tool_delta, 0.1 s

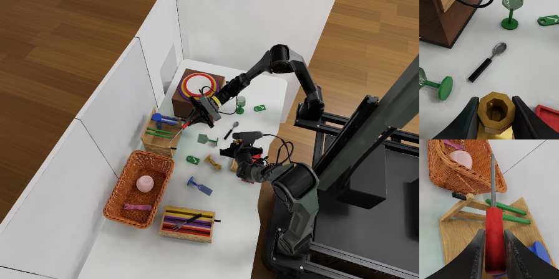R -88 959 665, -78 26 -58, -56 -70 44, 15. L 118 979 577, -5 58 81, 100 1 5, 28. Camera 1107, 0 85 52, 100 0 0

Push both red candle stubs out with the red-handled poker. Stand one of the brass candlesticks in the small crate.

R500500500500500500485 L490518508491500505472
